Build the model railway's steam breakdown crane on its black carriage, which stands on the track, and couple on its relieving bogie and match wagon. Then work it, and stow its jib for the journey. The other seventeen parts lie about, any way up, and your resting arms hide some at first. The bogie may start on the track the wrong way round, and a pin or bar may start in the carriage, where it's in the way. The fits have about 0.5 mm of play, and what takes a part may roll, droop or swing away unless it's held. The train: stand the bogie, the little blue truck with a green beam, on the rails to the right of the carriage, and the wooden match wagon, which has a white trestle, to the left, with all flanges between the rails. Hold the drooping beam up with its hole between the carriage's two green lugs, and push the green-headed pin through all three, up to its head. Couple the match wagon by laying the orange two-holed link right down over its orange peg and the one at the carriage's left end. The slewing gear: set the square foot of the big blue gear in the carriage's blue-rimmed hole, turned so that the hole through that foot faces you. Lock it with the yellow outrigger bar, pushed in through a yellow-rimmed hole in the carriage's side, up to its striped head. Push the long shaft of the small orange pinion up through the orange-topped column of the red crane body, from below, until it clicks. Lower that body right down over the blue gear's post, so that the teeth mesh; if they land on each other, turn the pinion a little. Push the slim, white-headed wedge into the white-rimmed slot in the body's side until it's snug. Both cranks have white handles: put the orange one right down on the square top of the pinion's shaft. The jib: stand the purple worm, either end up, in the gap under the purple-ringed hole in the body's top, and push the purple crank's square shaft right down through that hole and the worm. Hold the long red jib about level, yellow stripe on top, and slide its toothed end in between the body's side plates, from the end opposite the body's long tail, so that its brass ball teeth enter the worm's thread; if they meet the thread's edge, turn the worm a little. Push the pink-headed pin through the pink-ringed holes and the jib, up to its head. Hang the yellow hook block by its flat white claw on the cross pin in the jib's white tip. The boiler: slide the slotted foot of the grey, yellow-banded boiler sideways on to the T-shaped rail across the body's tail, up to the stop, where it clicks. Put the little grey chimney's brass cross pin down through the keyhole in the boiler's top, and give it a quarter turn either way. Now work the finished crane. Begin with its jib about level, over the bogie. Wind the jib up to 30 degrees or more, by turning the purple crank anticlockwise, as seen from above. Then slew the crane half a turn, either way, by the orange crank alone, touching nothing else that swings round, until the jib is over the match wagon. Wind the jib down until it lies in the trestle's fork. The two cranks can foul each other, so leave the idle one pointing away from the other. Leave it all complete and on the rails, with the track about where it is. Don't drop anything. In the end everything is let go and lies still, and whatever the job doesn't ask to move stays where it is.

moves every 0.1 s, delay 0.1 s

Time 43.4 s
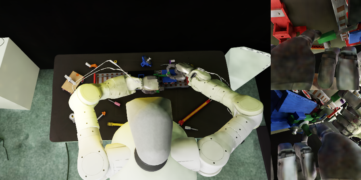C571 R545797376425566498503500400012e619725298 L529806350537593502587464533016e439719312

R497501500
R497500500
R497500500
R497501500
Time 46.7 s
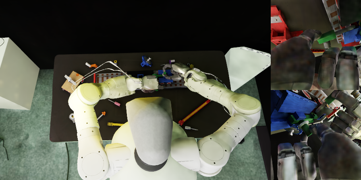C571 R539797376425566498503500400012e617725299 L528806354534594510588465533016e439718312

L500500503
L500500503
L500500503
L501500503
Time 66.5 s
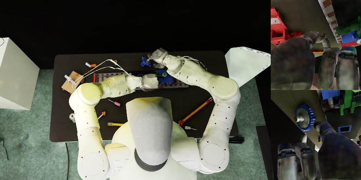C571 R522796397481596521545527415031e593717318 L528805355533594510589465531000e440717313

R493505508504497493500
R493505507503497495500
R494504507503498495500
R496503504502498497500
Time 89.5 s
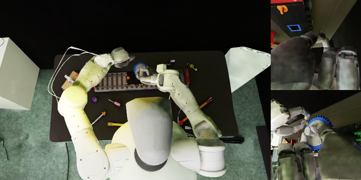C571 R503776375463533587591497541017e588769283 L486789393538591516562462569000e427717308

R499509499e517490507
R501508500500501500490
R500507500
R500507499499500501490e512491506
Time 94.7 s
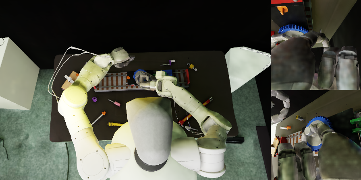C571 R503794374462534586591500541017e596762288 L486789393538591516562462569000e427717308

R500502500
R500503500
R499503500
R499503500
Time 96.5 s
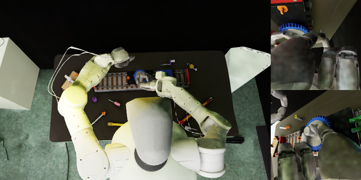C571 R502796374462534586591500541019e596763287 L486789393538591516562462569000e427717308

R501497500500500500514
R501496499500500500511
R502494496500500500506
R503493493
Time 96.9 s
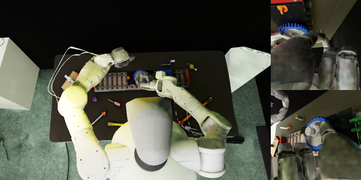C571 R503794373462534586591500541032e597762287 L486789393538591516562462569000e427717308

R505490489
R506487487
R504493492
R502499498
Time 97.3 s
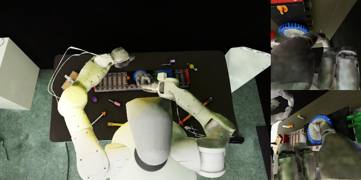C571 R505790369462534586591500541032e600762285 L486789393538591516562462569000e426716308

hold
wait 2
L495491492494494498514
L491482484489488496506
L489486485492490497506
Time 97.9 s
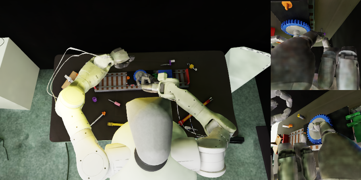C571 R505790369462534586591500541032e601762284 L485786390539591512554466577007e423714306

L491495487496495498500
L492499488497497499500
L492499488497496499500
L492499488497496499500
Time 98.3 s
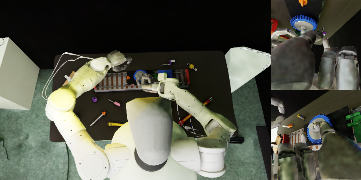C571 R505790369462534586591500541032e601762284 L482784384541591510548469582006e415710301

L492499488497496499500
L493499488497496499500
L494499490497497499500
L493500490498498499505
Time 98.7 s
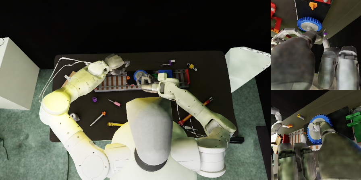C571 R505790369462534586591500541032e601762284 L479784379542590508544472585006e410708297

L493501489498497499505
L493501488498497499500
L493501488498497499500
L492502488498497499500
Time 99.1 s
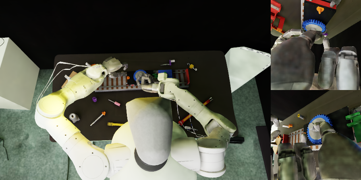C571 R505790369462534586591500541032e601762284 L477784374543590507540474588010e407707294

L493502488498498500500
L493502488497498500500
L493501488497497499500
L493502488498497499505
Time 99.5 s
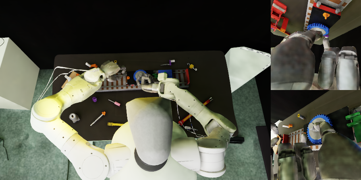C571 R505790369462534586591500541032e601762284 L474785368544590505537477590010e403707290

L493503488498497499505
L493502488498498499500
L493502488498498499500
L493503488498498500500
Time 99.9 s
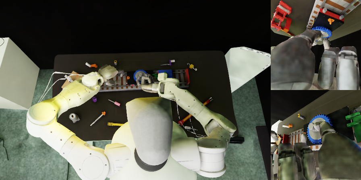C571 R505790369462534586591500541032e601762284 L472786363546589504533479592014e400707285

L493503488498497500500
L493502488498497499500
L493502488
L493503488499498500500
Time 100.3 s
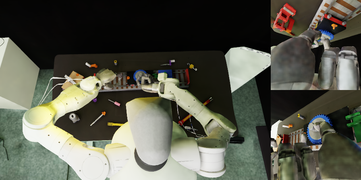C571 R505790369462534586591500541032e601762284 L469787358546589503530481593014e397707281

L493503488498497499500
L493503488498498499500
L493504488498498499500
L493504488498498499500
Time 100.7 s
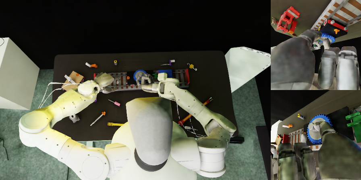C571 R505790369462534586591500541032e601762284 L467788352547588503527483595014e394707276

L493503488498498500500
L494503488498497500500
L494503488498497499500
L493504488499498499508
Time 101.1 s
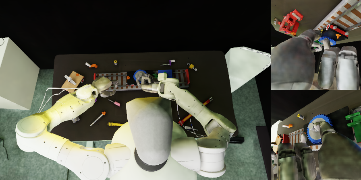C571 R505790369462534586591500541032e601762284 L465790347548588502523486596014e392707272

L493504488499498499508
L494504488498498499500
L494504488498498500500
L493504488498498500500
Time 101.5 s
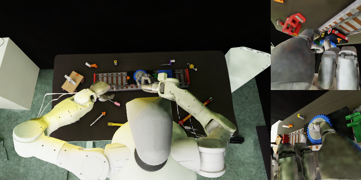C571 R505790369462534586591500541032e601762284 L462791342549587501520487597021e390708267

L493504488498498499500
L494504488498498499500
L494504488498498499500
L494505488498497500505
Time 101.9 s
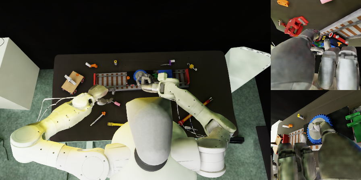C571 R505790369462534586591500541032e601762284 L460793337550586500517490598021e389709262

L494505487498497500505
L494505487
L494505488498498499500
L494505488498498499500
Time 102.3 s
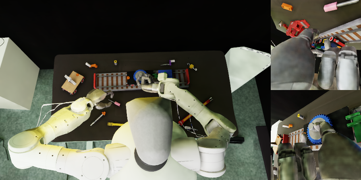C571 R505790369462534586591500541032e601762284 L457795331551586500514492599025e387710256

L494505488498498499500
L494505487498498499500
L495504487498498499500
L495505488498498499505
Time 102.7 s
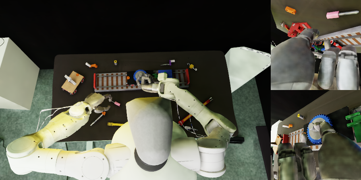C571 R505790369462534586591500541032e601762284 L455797326552585499510494599025e387711251

L495506488498498499500
L495506487497497499500
L495505488497497499500
L494506488498498500500
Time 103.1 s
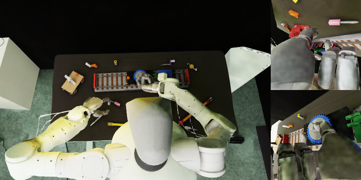C571 R505790369462534586591500541032e601762284 L453799321554584498507498600029e386712246

L494506487498498500500
L495506487498497499500
L495506488498498499500
L495506488497498499500
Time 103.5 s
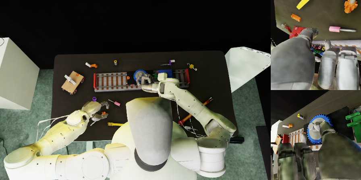C571 R505790369462534586591500541032e601762284 L451801316554584498503500600029e386712242

L496507488497497499500
L497508488497497499500
L496508489497497499500
L496507489498496499500
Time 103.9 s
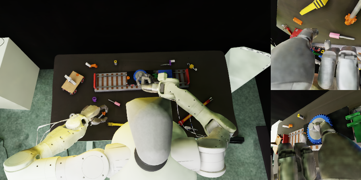C571 R505790369462534586591500541032e601762284 L450805311556583496499505600029e386713238

L496506490498497499500
L496506490498498499500
L497506491498498499500
L497505492498497499500
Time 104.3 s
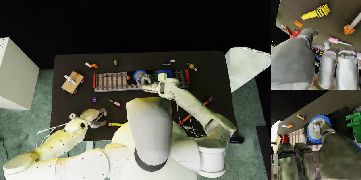C571 R505790369462534586591500541032e601762284 L448807307557582496495508600029e387713236

L498503495
L499504497498498499500
L500505497498498499500
L500506496498498499500
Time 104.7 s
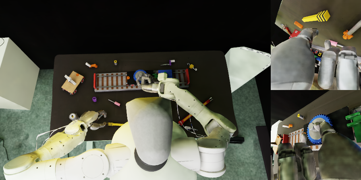C571 R505790369462534586591500541032e601762284 L448809305559581496492510599029e387713236

L500505496498498499500
L500505497498498500500
L500505497498498500500
L501504497498498499500
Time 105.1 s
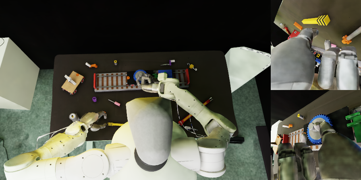C571 R505790369462534586591500541032e601762284 L448811304559580496490513599029e386713237

L500503498
L500503498499498500500
L500503498
L500503498499499499500
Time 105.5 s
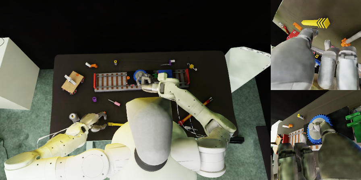C571 R505790369462534586591500541032e601762284 L448812303560580496487514598029e386713238

L500503498498499499500
L501503498
L500504497499498500500
L500504498
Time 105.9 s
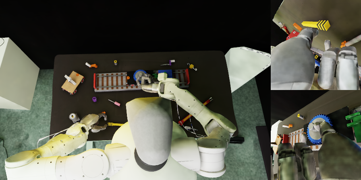C571 R505790369462534586591500541032e601762284 L448813302561579496486516598029e386713240

L500503498498499499500
L500503498
L501502498499499500500
hold
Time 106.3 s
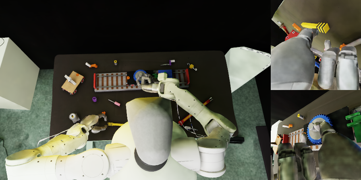C571 R505790369462534586591500541032e601762284 L448815301561579495484518597029e386713241

hold
hold
hold
L500501500
L501503500
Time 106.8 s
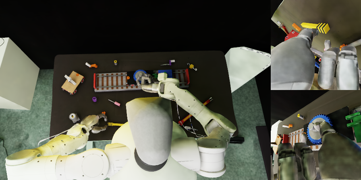C571 R505790369462534586591500541032e601762284 L449815301561579495484518597029e386713242

L502504500
L502503500
L502503500
L501502500
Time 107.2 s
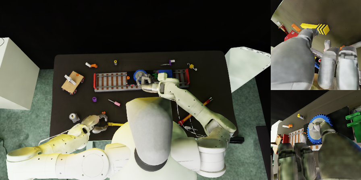C571 R505790369462534586591500541032e601762284 L449816301561579495484518597029e386713244

L501502500
L501503500
L502503499
L502503499
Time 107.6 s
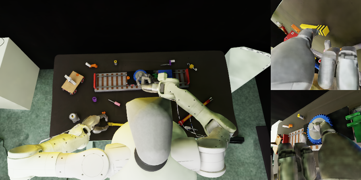C571 R505790369462534586591500541032e601762284 L450817301561579495484518597029e386713247

L502504500
L501503500
L501502500
L501502500
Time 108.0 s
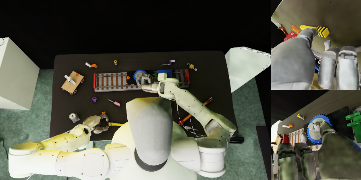C571 R505790369462534586591500541032e601762284 L451818301561579495484518597029e387714249

L502503500
L502504500
L502504500
L501502500
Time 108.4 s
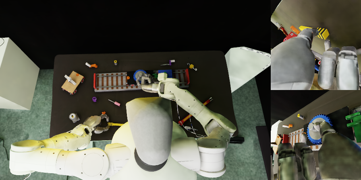C571 R505790369462534586591500541032e601762284 L451819301561579495484518597029e387714252

L501502500
L502503500
L502503500
L502503500
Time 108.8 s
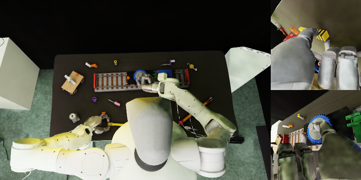C571 R505790369462534586591500541032e601762284 L452820301561579495484518597029e387714254

L501503500
L501503500
L502503501
L502503501
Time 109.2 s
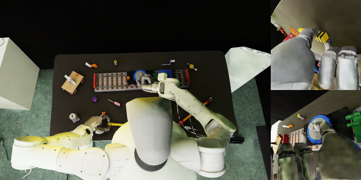C571 R505790369462534586591500541032e601762284 L453822301561579495484518597029e387715256

L502502500
L500500500
L500500500
hold
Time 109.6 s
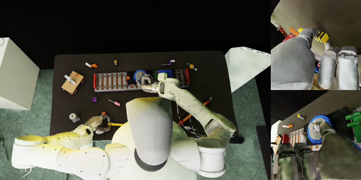C571 R505790369462534586591500541032e601762284 L453821301561579495484518597029e388715257

hold
hold
L498495500
L495491500
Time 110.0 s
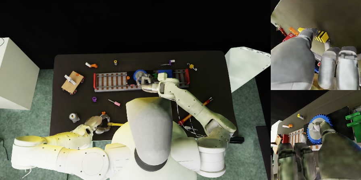C571 R505790369462534586591500541032e601762284 L452821301561579495484518597029e387715254

L493489501
L493489501
L496493500
L499498500
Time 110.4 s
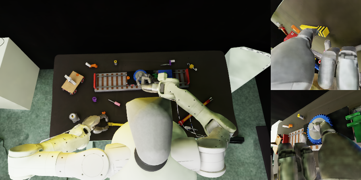C571 R505790369462534586591500541032e601762284 L450817301561579495484518597029e386713246

hold
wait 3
L498496500
L496493500501500499500
L497495500
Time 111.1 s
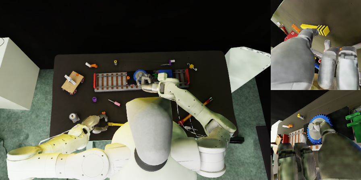C571 R505790369462534586591500541032e601762284 L449815301562578496484518597029e386713244

hold
hold
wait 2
L501501500
L502503500
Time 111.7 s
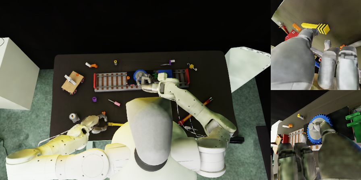C571 R505790369462534586591500541032e601762284 L449815301562578496484517597029e386713242

L502504500
L501504500
L501503500
L502503500
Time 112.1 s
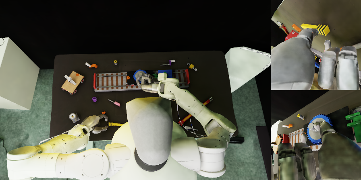C571 R505790369462534586591500541032e601762284 L450816301562578496484517597029e386713246

L502504500
L501504500
L501503500
L501503500
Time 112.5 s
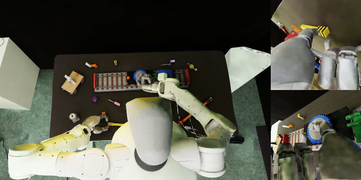C571 R505790369462534586591500541032e601762284 L451817301562578496484517597029e386713249

L502504500
L502504500
L502504500
L501504500
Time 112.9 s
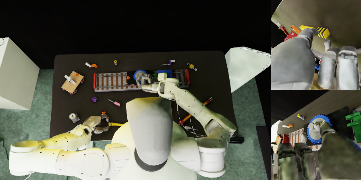C571 R505790369462534586591500541032e601762284 L451819301562578496484517597029e387714252

L501503500
L502503501
L502503501
L501503500
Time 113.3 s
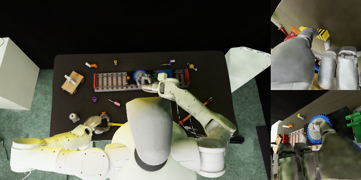C571 R505790369462534586591500541032e601762284 L452820301562578496484518597029e387714254

L501504500
L501503500
L501502501
L501503501
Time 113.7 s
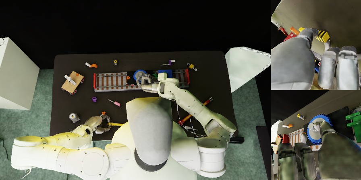C571 R505790369462534586591500541032e601762284 L453821301562578496484518597029e388715256

L502503500
L502503500
L501502501
L500500500
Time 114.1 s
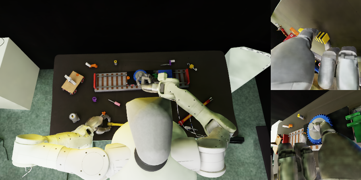C571 R505790369462534586591500541032e601762284 L453822301562578496484517597029e388715258

hold
hold
hold
hold
L500500500500500500476
